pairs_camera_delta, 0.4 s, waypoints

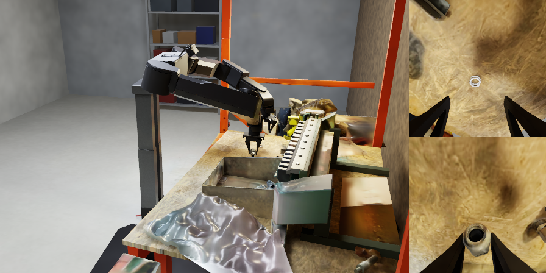R 240 76 1931, -2 96 28, 97 8 -21, 31. L 318 -26 2098, -1 94 35, -93 12 -35, 68. Base. Camera 797, 0 -94 -34

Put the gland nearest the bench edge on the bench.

R: position x=-2 y=+21 z=+6 rotation rx=-0.5 ry=-0.1 rz=+0.1 grip=-31 | L: position x=+0 y=+0 z=+0 rotation rx=+0.0 ry=-0.1 rz=+0.1 grip=+1 | base forward=+0 left=+0 turn_left=+0.0
